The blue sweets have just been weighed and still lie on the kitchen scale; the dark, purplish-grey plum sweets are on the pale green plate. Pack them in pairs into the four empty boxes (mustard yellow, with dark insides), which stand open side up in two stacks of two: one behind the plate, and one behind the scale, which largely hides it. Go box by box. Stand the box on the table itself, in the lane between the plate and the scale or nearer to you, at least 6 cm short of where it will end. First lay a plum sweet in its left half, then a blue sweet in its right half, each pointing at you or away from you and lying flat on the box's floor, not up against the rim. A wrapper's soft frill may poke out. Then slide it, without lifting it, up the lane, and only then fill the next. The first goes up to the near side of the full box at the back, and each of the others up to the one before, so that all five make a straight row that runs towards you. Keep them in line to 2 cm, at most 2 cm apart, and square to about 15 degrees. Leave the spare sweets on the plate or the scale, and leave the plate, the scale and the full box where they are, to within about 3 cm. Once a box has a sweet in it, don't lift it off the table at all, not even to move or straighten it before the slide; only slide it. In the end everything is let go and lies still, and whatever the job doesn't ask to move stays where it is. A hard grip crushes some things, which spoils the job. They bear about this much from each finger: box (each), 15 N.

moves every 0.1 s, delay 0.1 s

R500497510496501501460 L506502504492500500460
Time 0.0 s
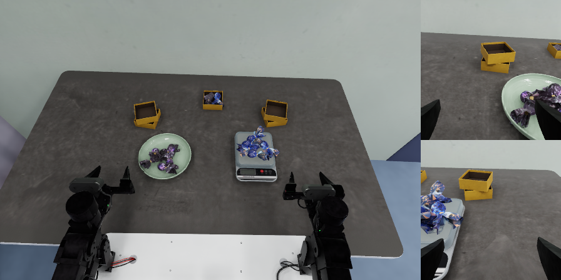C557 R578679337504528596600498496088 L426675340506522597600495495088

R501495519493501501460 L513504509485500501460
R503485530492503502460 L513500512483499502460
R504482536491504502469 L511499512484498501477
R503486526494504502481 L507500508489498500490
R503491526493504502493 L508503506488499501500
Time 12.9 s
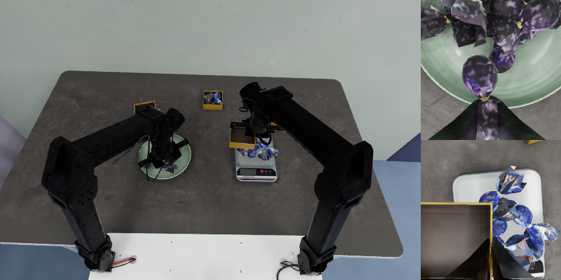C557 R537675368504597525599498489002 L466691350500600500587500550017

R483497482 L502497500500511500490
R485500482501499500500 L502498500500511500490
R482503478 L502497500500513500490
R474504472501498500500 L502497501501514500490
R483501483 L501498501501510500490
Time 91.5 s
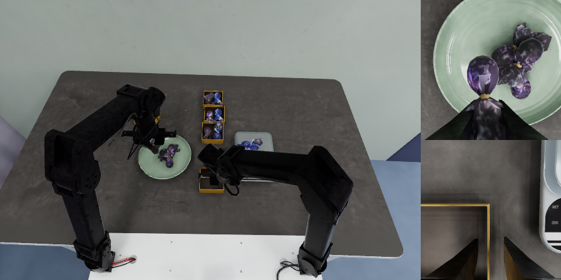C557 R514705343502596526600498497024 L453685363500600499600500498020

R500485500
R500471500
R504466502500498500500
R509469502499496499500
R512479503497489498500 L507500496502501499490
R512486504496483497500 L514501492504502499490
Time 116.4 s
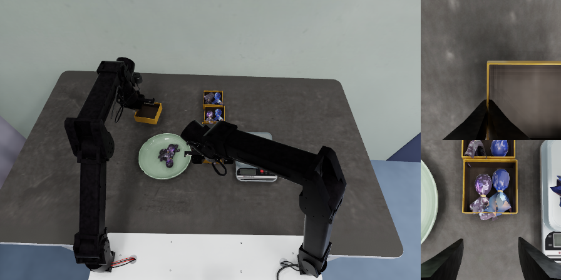C557 R504680353503592539600498497051 L430691412506597522598499481002

hold
hold
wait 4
R506500503499507502480 L508497489
R513500506497513503480 L517494478500499500500
R515500507496515503489 L523491474
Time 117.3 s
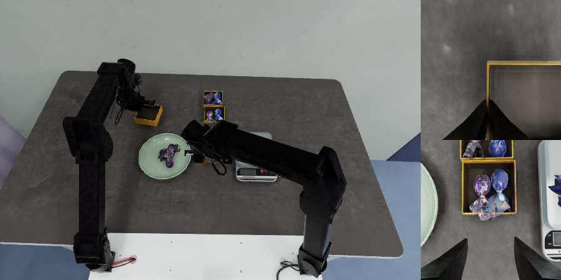C557 R506680354504592538599500490034 L433690407505598521598499482002

R513502505495513503500 L523491474502498500500
R511504502495511503500 L522494473501497500500
R507504500496507502500 L514496485
R507503501496508502500 L514497484
R508502503496510503500 L515498477501497501500
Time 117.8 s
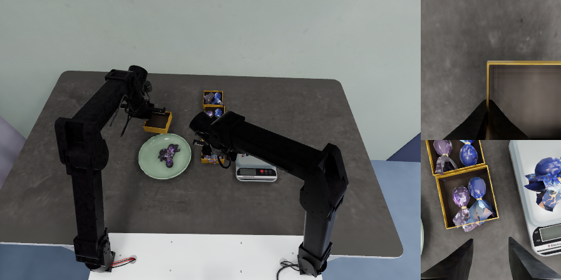C557 R511679357507594533596502473033 L443688396505597522599499484002

R511503504495511503500 L522496472
R508503501496507502500 L515496484
R507503501496507502500 L513499484501497500500
R508503502496509503500 L516500477500497500500
R511503503496511503500 L523499471500497500500
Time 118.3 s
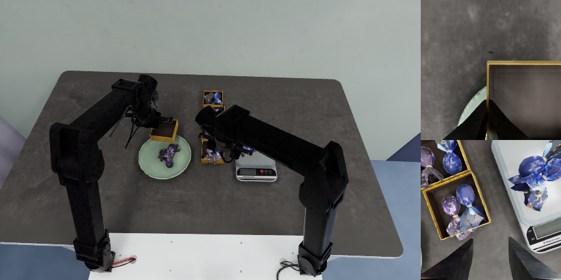C557 R515679359508596528591505459033 L452687384504597522599499486002

R508503501497508502500 L515498483
R507503501496508502500 L512499483
R508503502495509503500 L515500478
R511503503495511503500 L522499471501498500500
R507503501496508502500 L514499483
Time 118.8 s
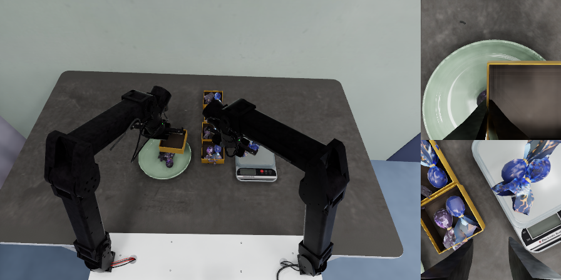C557 R520679361508597523583506445033 L462686372504597523599499487002

R507503501496507502500 L513499483501497500500
R509503502496509502500 L516500478500497501500
R511503503495511502500 L522499471500497500500
R507503500496508502500 L512499481
R507504500496508502500 L511499482501497501500
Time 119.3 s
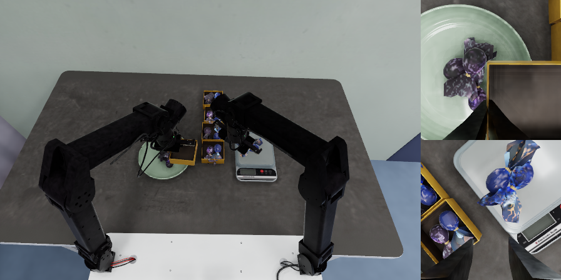C557 R524679363509598518574506433033 L470686361504597523599498490002

R508503501496509503500 L515500477501497501500
R511503503495511503500 L521500471
R507503501496507502500 L512499483
R507503500496507502500 L512500483500497501500
R509503501496509502500 L515501477500496502500
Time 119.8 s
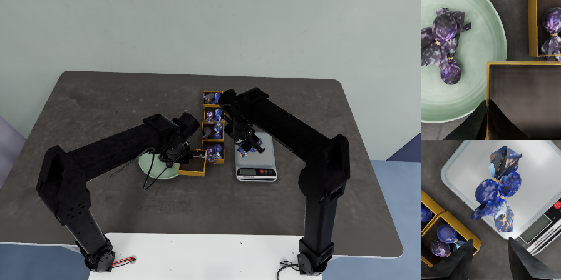C557 R528679365507599514565506424033 L478686351503597524600499493002

R511503503495512503500 L520501469500497501500
R507503501496508502500 L510501481501497501500
R507503500496508502500 L510503483501497501500
R509503501495509503500 L514505479501497502500
R511503502495511503500 L521506472500497501500
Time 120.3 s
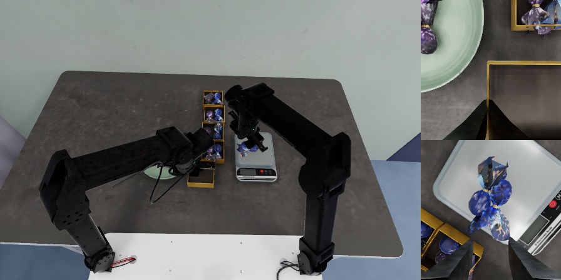C557 R533679367505599509552505415033 L487687339503597524600499494002

R507503500496507502500 L511505483500497501500
R508503500495509502500 L506513487501497502500
R511503502494512503500 L507519488501497502500
R511503502495511503500 L508517489
R508503500496508502500 L503516497
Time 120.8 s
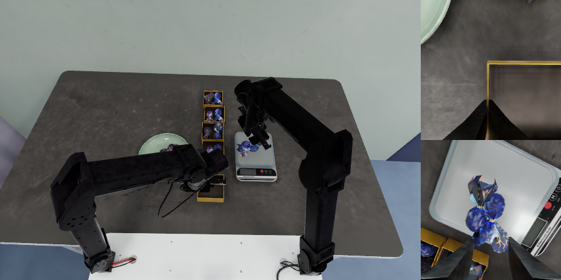C557 R538679369503600503536502407033 L493693330501597523600499497002

R505503499496506502500 L499517501
R503503499496506502500 L498517502
R504503499496505502500 L499512502
R503503498497504501500 L499510503
R502503498497503501500 L498509502
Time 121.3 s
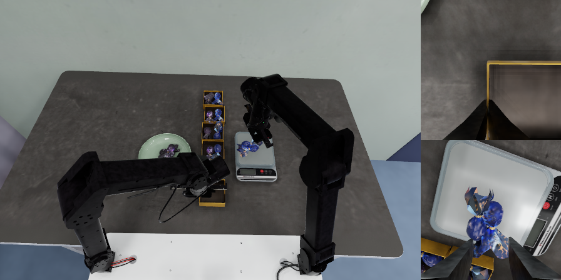C557 R540679370501600501529501404033 L494700329502597523600499497002

R502503498497503501500 L498508502
R503503498497503501500 L498508502
R503503498497503501500 L498508502
R501503498497502501500 L498507502
R500503498497501501500 L498504502
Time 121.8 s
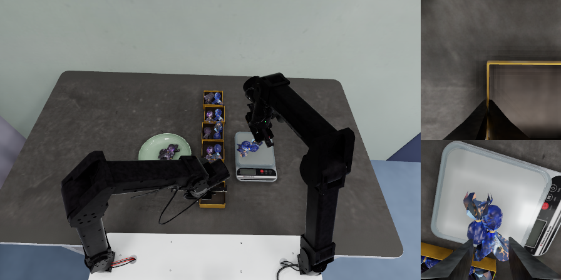C557 R541679371500600500525500403033 L494704329502597523600499497002

R500503497 L497501502
R500503497 L497501502
R500503497 L497501502
R500503498 L497501502
L497501502
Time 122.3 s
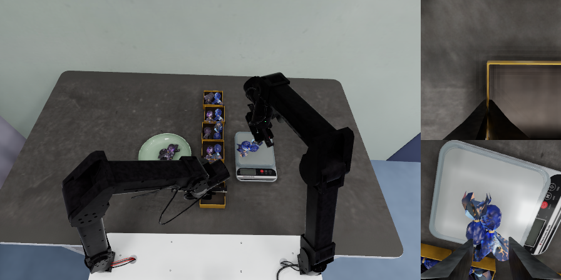C557 R541679370499600498524498403033 L494704330501597524600499498002

L498501501
hold
hold
L499501501500500501522
L499500501500500500522
L501499499500500499512
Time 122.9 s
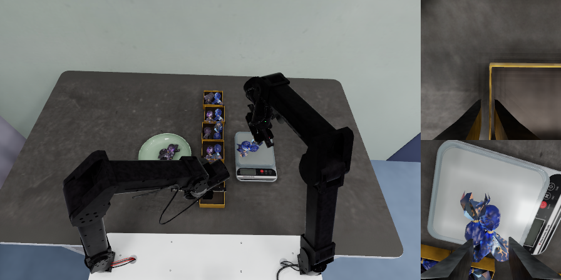C557 R541680370499600498524498403033 L493704330500597524600501498022

L502498498
L502499499
L502499499
L502499499
L501487499
L501475499
L499467503
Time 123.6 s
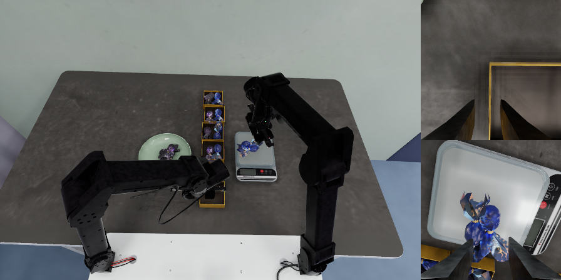C557 R541680370499600498524498403033 L494700330502597525600499498024

L495468505
L486476515497505502500
L480483523495510503500
L483491520495510503500
L485494520495511502500
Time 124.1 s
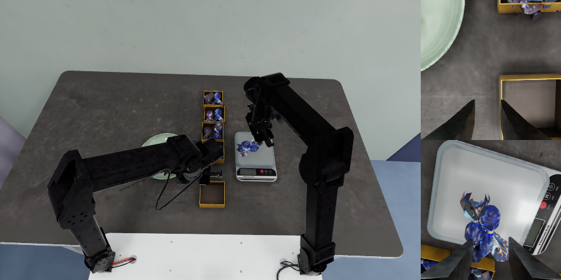C557 R541680370499600498524498403033 L488689338501598521600500492024

L483497524494512501500
L480498528495512502500
L481498527495513502500
L481497528494513501500
L481497527494512501500
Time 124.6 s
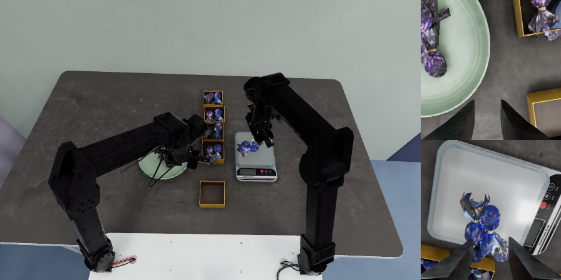C557 R541680370499600498524498403033 L479687351502599512597501475024

L481498526494512502500
L482498526494513501500
L482498524494512501500
L488499514496508501500
L492500510496507500500
